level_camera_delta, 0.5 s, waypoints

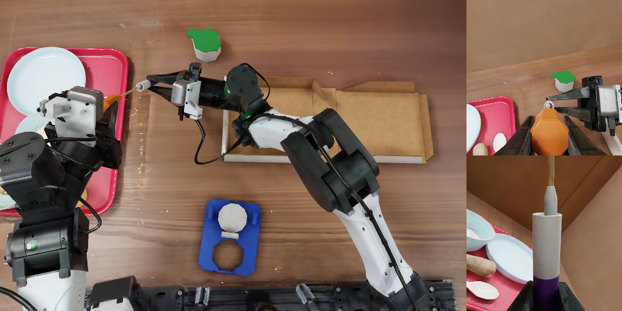R -164 742 374, -98 -10 14, 18 -61 77, 15. L -202 595 258, 22 35 91, 97 1 -24, 18. Camera 905, -1 96 29, 100 1 0

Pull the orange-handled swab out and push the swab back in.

R500500500500501500485 L500507505499499499482
